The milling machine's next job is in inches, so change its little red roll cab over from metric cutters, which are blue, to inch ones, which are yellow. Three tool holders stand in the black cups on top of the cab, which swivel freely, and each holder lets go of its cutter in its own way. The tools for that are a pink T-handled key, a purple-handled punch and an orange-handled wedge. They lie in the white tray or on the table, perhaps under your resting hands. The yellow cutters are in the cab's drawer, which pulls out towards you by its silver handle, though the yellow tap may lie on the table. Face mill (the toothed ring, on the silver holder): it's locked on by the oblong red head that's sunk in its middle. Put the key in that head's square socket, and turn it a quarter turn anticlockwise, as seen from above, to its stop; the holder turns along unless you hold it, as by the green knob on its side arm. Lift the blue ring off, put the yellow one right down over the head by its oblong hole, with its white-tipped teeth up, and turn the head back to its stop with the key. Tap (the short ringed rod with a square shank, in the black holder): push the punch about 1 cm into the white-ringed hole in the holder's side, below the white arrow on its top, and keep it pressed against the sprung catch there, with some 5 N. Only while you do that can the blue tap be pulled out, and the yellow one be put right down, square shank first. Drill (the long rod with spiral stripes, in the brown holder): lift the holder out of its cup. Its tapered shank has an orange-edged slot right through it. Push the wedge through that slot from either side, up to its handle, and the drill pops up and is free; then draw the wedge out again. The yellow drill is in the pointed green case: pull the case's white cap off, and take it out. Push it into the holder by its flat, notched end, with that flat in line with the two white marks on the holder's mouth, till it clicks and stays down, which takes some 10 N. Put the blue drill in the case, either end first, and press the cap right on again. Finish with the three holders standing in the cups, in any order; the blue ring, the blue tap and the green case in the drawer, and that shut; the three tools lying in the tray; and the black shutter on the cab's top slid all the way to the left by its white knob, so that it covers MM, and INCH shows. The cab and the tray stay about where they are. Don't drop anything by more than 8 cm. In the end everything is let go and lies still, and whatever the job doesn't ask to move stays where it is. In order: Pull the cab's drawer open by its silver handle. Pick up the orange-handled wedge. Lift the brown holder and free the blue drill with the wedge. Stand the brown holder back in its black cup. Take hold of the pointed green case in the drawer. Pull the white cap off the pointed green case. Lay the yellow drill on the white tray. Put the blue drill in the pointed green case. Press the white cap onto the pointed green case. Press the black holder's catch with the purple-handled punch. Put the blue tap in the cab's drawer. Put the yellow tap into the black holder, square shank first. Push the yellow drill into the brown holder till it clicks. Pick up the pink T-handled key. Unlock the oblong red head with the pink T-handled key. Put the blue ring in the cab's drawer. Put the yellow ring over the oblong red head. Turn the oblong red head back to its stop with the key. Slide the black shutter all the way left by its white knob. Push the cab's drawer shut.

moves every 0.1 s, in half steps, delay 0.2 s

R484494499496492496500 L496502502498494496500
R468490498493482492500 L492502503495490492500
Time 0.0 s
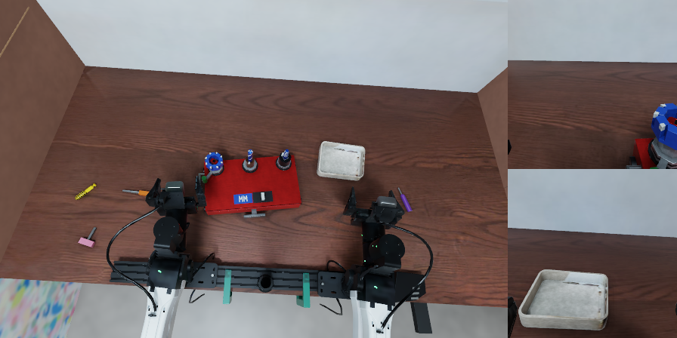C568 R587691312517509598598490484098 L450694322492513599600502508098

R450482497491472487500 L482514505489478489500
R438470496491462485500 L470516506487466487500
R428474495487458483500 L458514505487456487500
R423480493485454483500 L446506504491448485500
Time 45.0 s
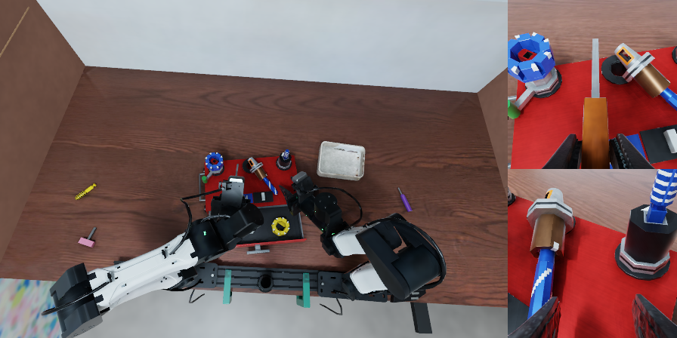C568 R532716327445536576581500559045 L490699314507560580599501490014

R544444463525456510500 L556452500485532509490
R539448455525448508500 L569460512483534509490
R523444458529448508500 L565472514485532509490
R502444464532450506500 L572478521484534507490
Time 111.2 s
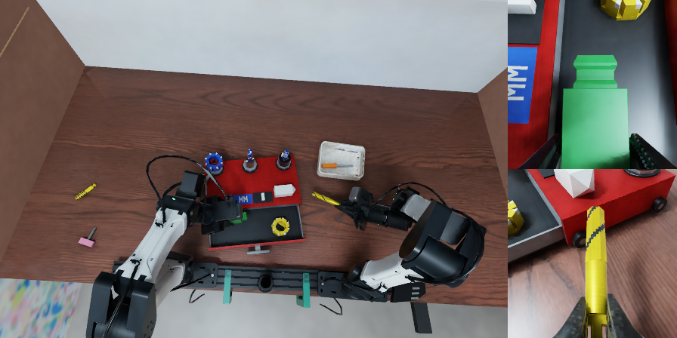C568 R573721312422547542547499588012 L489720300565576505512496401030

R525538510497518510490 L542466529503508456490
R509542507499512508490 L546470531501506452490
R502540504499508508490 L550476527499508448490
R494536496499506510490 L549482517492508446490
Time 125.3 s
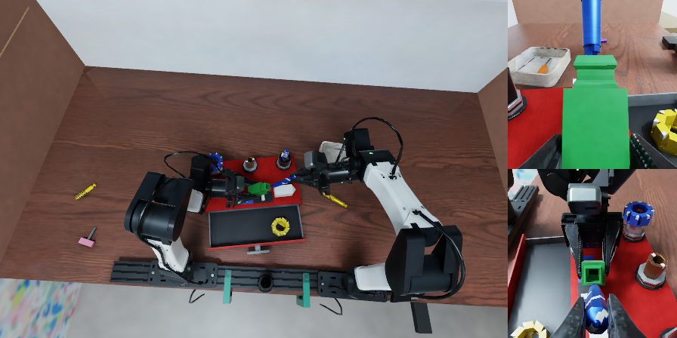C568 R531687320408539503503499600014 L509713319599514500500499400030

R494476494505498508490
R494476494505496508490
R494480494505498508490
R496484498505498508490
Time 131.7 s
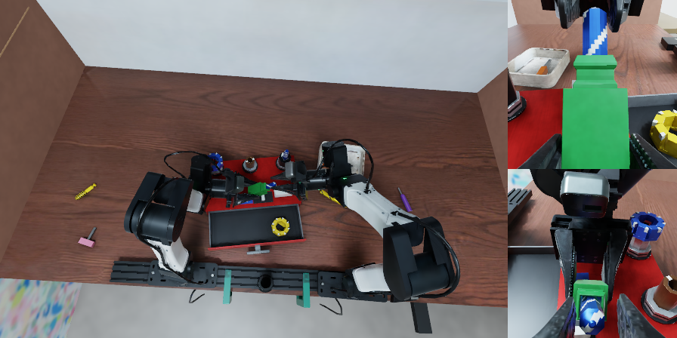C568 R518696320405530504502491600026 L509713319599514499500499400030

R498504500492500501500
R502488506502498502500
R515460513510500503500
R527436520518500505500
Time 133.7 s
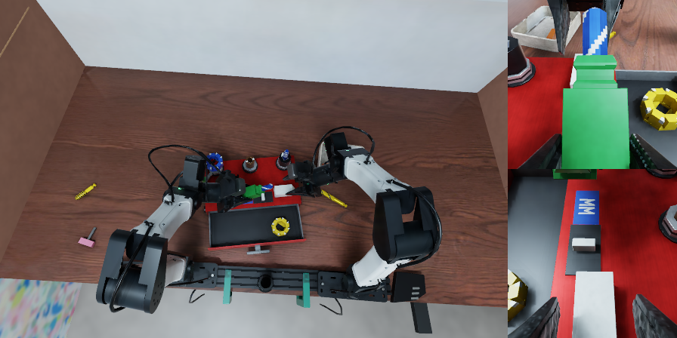C568 R530712322419558493491498600045 L501709315588546512515497401030

R504508498 L475516518512500535490
R504508498 L479512515512502529490
R502508498 L483508509508502524490
R502506498 L484504507505502522490
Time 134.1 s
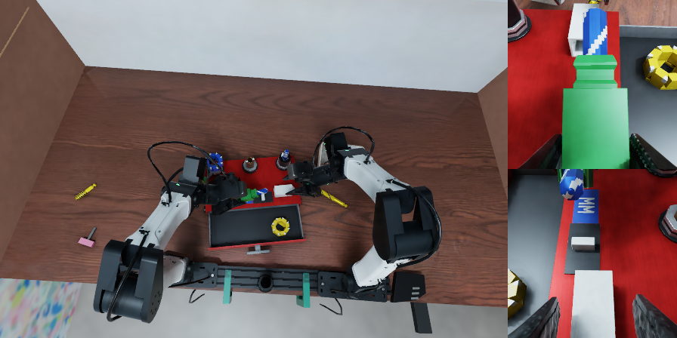C568 R530712322419558493490497599045 L496714314576563512517499401030

L489500509505502518490
L491498511505502516490
L493494512507502510490
L497494510505504508490
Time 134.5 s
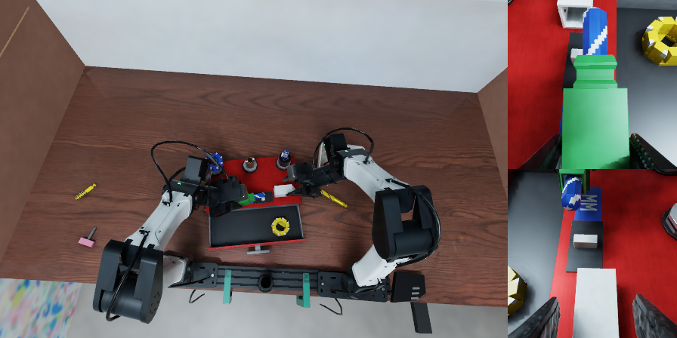C568 R530713322419558493489497599045 L494717312569571510517497401030

L498496504502504506490
L500494506502504504490
L501492508504504502490
L501490510504504500490
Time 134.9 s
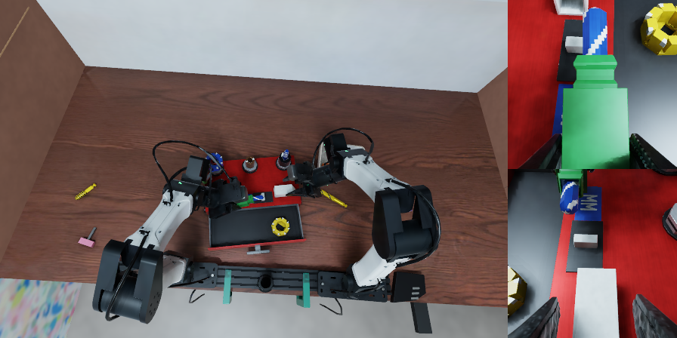C568 R530713322419558493489497599045 L493718311567574508516496401030

L503490512506504500490
L503490512506504500490
L503490512
L503492510
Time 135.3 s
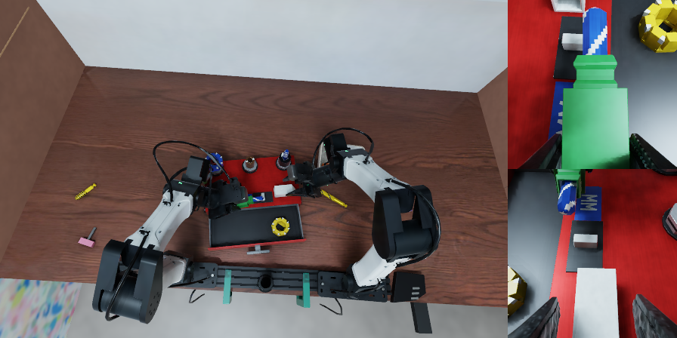C568 R530713322419558493489497599045 L493718311567574508516497401030

L500496506
hold
hold
hold
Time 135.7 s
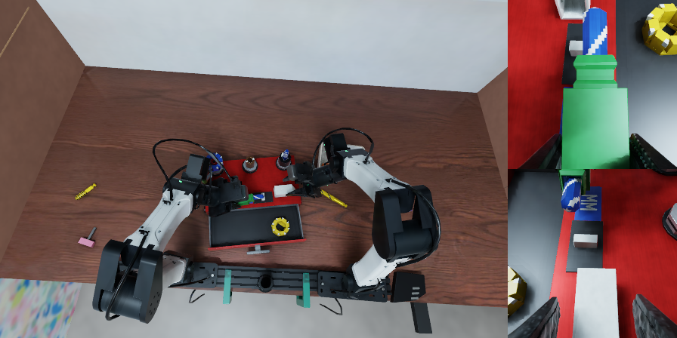C568 R530713322419558493489497599045 L493717312567574509514499401030

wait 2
R502508498496502500500
R504518498494506500500
R504530498494504500500
R504534498494504500500
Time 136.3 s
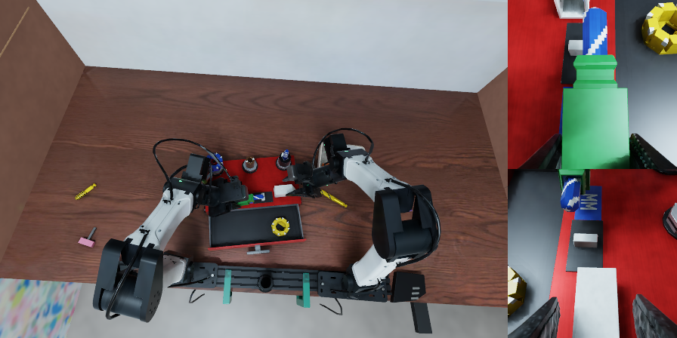C568 R530714322419558493489497599045 L493717312567574509514499401030

R504534500494504500500
R504530502496504500500
R502518506
R502508506498504500500
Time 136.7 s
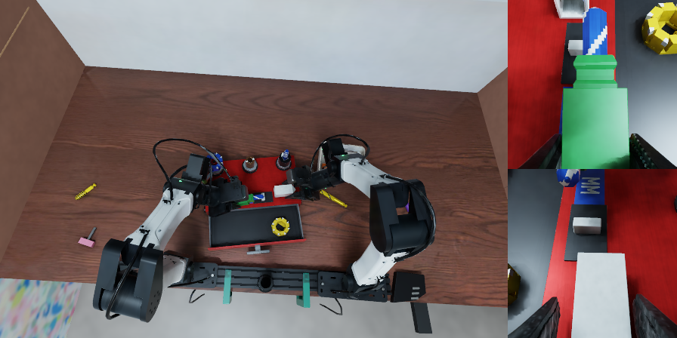C568 R530721322419558493489497599045 L493717312567574509514499401030

R502502506
R502500504
R502498504
R502498502
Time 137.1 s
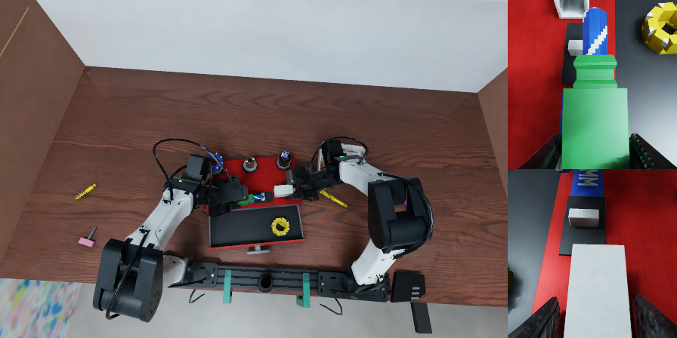C568 R530722322419558493489497599045 L493717312567574509514499401030

R502500502
R502498502
R502500502498504500460
R502498502500502502460
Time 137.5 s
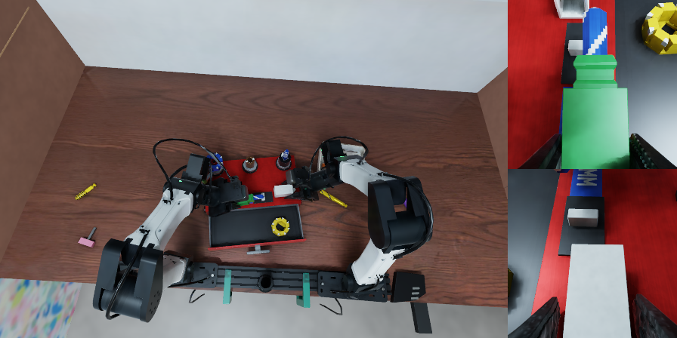C568 R530722322419558493490498600045 L493717312567574509514499401030

R502498500500500502471
R502498500500500500472
R500498500500500500472
R498490504504500502490
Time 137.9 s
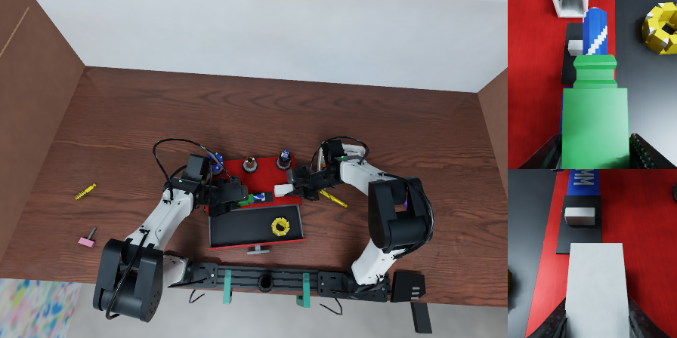C568 R530722323419558494492498600030 L493717312567574509514499401030

R497482508506500502490
R495464512510498501490
R493444514512498501490
R486422507516496497490
R478406499520492493490
R475422490515492487490
R475444484511494483490
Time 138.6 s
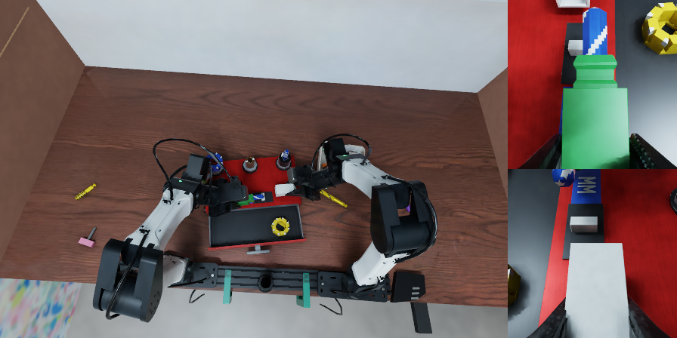C568 R530715321420559494491498600030 L493717312567574509514499401030

R481464483507496480490
R487472491507498484490
R486478499507500488490
R484482503505500490490
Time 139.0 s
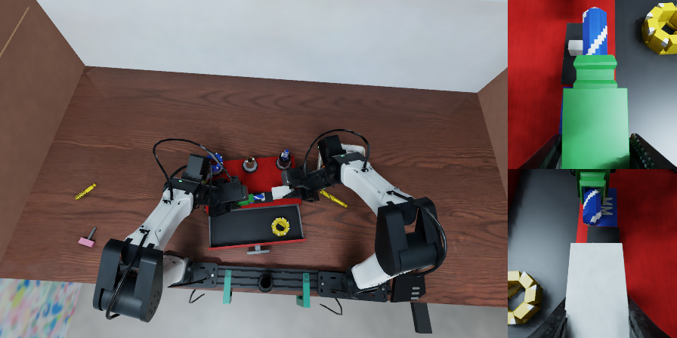C568 R527711317425566491487498599030 L493717312567574509514499401030

R480484503505500492490
R480484505506500494490
R482482507506500496490
R483480511508500497490
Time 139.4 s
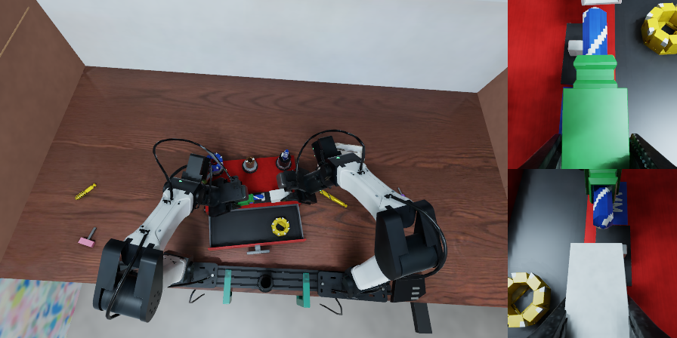C568 R525712315429570490487502599030 L493717312567574509514499401030

R481482517510502499490
R483480517510502501490
R487480513508500501490
R491480509508500501490
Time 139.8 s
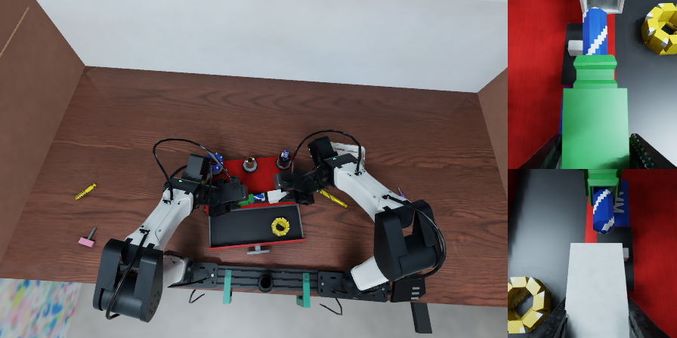C568 R524713315430571491488502599030 L493717312567574509514499401030

R491480509508498501490
R491480509508498501490
R491480509508498501490
R493480509508498501490
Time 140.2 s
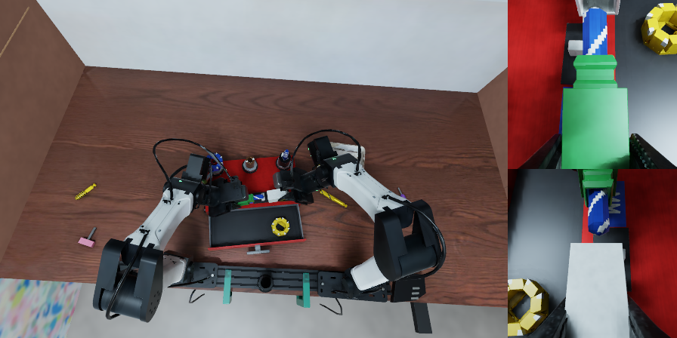C568 R524713316430571491489502599030 L493717312567574509514499401030

R495480508508500501490
R497486508506500502490
R496492504
hold
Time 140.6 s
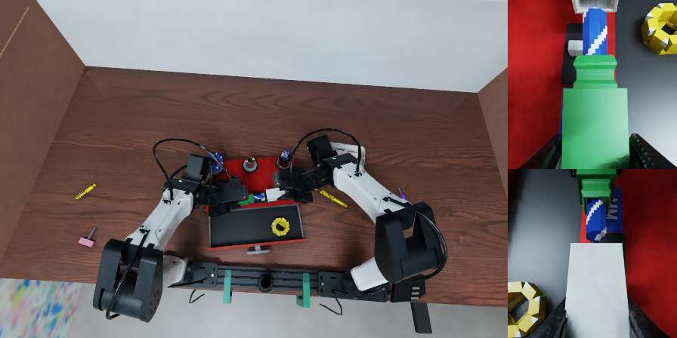C568 R523710316430571493488499599030 L493717312567574509514499401030

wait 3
R498504494498498498490
R495510486
R485508487
R481508487498498498490
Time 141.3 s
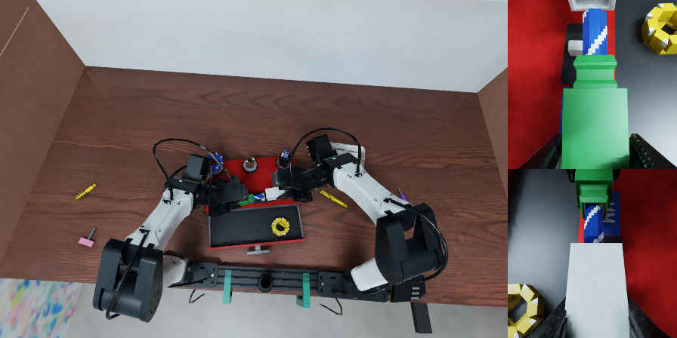C568 R522710316430571493488498599030 L493717312567574509514499401030

R479512485
R481512487
R485514489496502496490
R487514489494504496490
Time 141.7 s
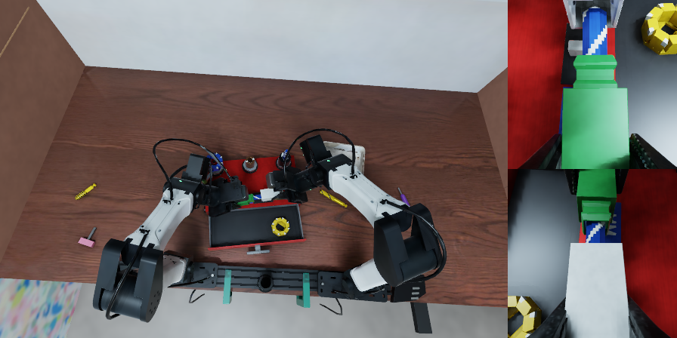C568 R518710316430571493486496599030 L493717312567574509514499401030

R489514489494504498490
R489514489494502498490
R493514486494502498490
R495512488494502498490
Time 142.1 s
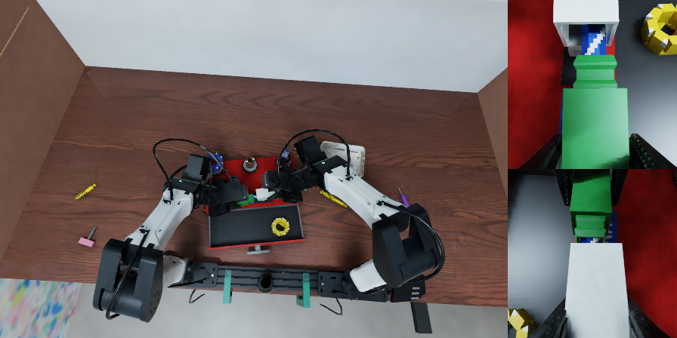C568 R515710316430571494487495599030 L493717312567574509514499401030

R495512490494502500490
R499512490494502500490
R499512490494502500490
R501512488494500500490
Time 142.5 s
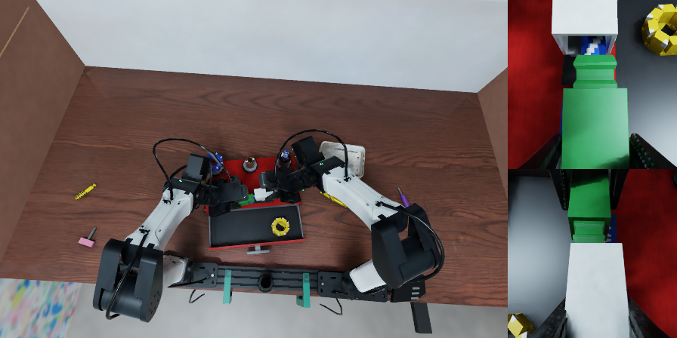C568 R514710316431572495488495599030 L493717312567574509514499401030

R501512488
R501512488
R501512488
R501510488
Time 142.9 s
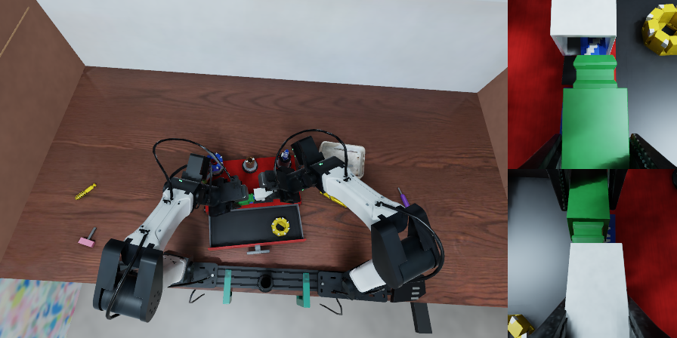C568 R514710317431572495488495599030 L493717312567574509514499401030

R501508490
R501506492
R502504494
R502504496
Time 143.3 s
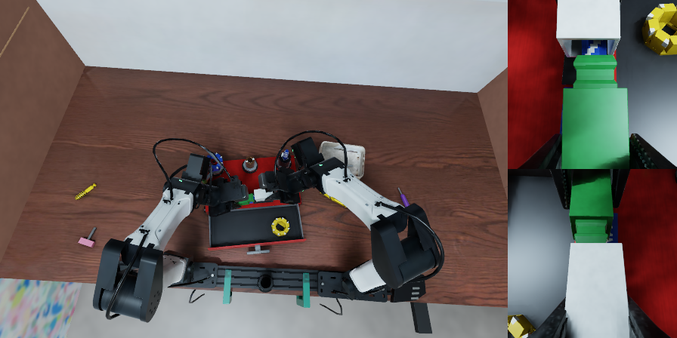C568 R514711316430572495488496599030 L493717312567574509514499401030

R502504496
R502504498
hold
hold
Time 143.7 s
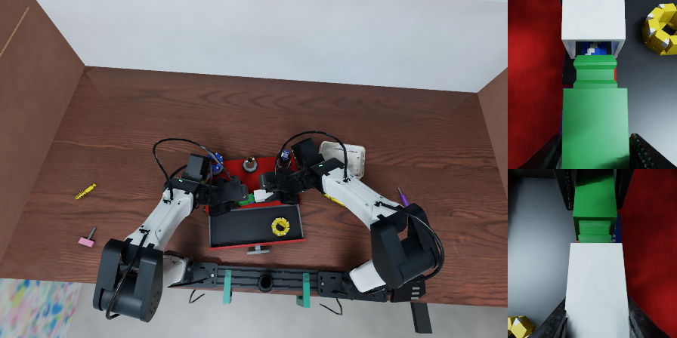C568 R514711315430571494488497599030 L493717312567574509514499401030

hold
R498504498
R494504496
R492506497
R488506497
R488504501
R488506501
R488506503
R490504505
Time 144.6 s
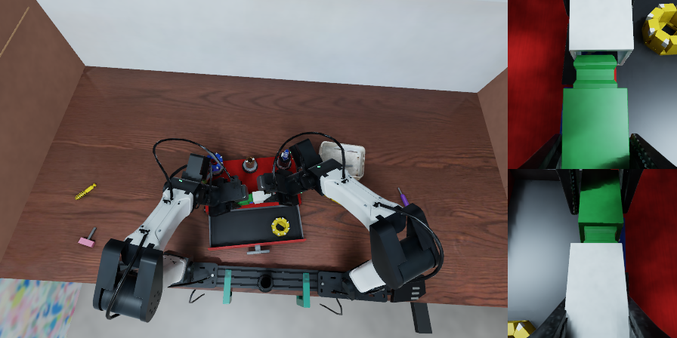C568 R513711314430571493488498599030 L493717312567574509514499401030

R492504503
R492502503
R494502502
R494502504
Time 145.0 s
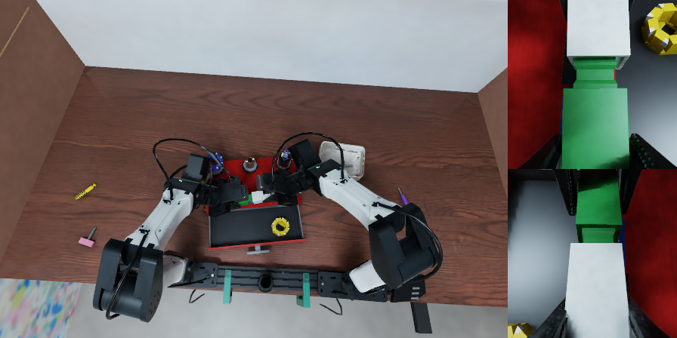C568 R512712314430571493488498599030 L493717312567574509514499401030

R494502502
R496500502
hold
hold
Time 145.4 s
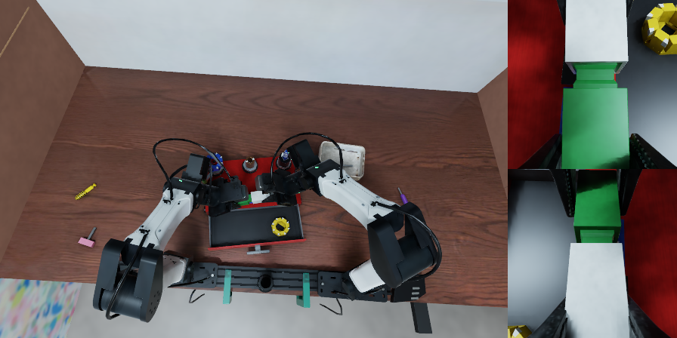C568 R512712315430571493488498599030 L493717312567574508514499401030

hold
R496500500
R492500499
R486502497
R486502497
R488502497
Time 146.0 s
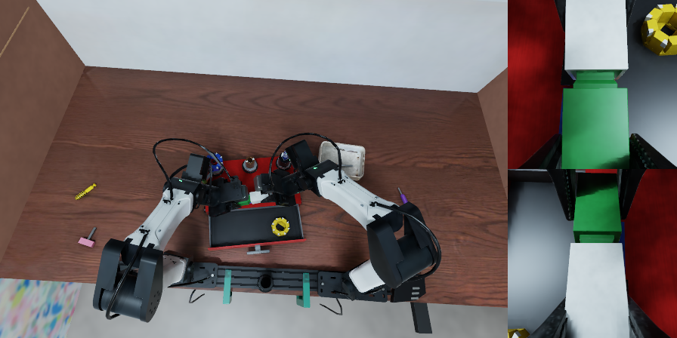C568 R510712314430572494488497599030 L493717312567574508514499401030

R486502497
R484502497
R488500497
R490500499
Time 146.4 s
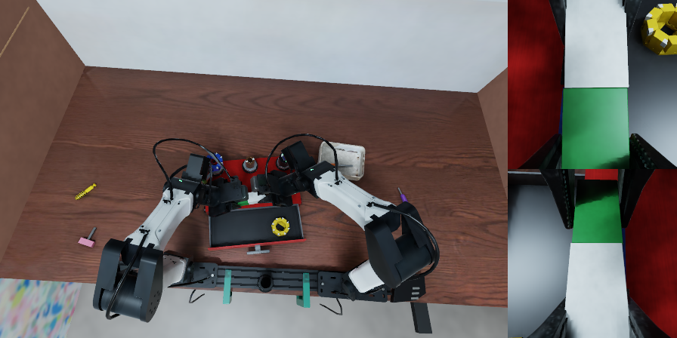C568 R509713314431572494488497599030 L493717312566574509514499401030

R490496499 L504496500
R490496499 L504496500
R490496499 L504494500
R490496499 L504496500
